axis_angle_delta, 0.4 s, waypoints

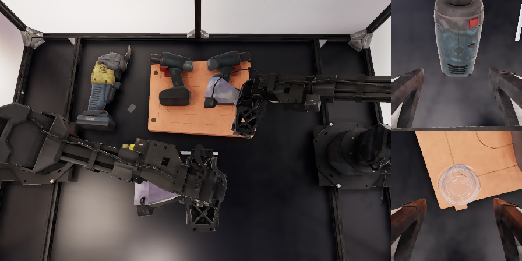R 96 -140 94, 0 2 -100, 96 -27 0, 60. L -124 -19 221, 0 1 -100, 100 2 0, 60. Camera -147 -15 819, 27 2 -96, 2 -100 -1

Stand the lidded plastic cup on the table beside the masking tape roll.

right position: -0.3 -0.6 -4.5; rotation: -0.95 0.30 -0.03 1.5
left position: 0.0 0.0 0.0; gripper: 6.0
